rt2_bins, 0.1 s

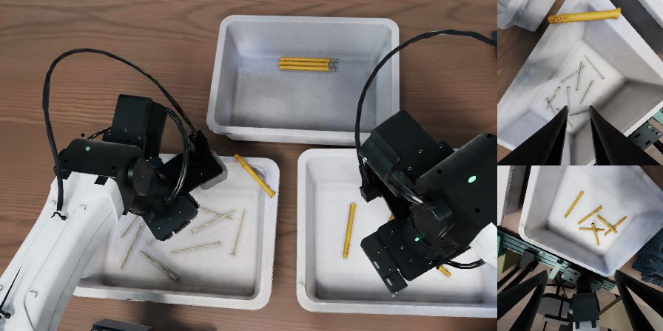R 159 -125 209, 2 -3 -100, 54 -84 3, 91. L 221 199 131, 13 -16 -98, -77 -64 0, 29. Camera -5 10 873, 37 12 -92, 8 -99 -10

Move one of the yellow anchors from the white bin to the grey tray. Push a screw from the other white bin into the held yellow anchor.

0 128 128 128 128 128 153 0 131 127 117 129 129 123 176
